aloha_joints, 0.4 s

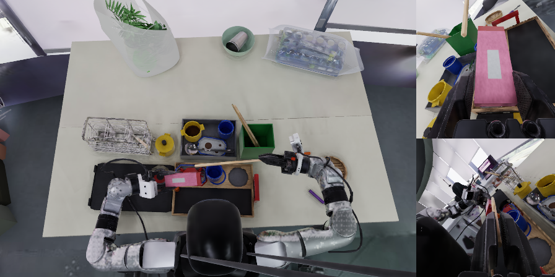R joints -36 -87 33 8 100 33 73, 262 -153 208, 21 98 -5, 71 -19 -68, 4. L joints -6 62 -7 -3 -35 -31 -65, 225 119 125, 21 -94 -26, -88 -7 -47, 40. Camera -26 20 1103, 37 -1 -93, -3 -100 0
[-0.112, 1.084, -0.123, -0.044, -0.607, -0.548, -1.134, 0.48, -0.626, -1.517, 0.572, 0.136, 1.753, 0.570, 1.268, 0.05]

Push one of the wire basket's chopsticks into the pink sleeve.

[-0.199, 1.061, -0.143, 0.051, -0.629, -0.548, -1.194, 0.00, -0.590, -1.478, 0.584, 0.294, 1.717, 0.591, 1.413, 0.00]
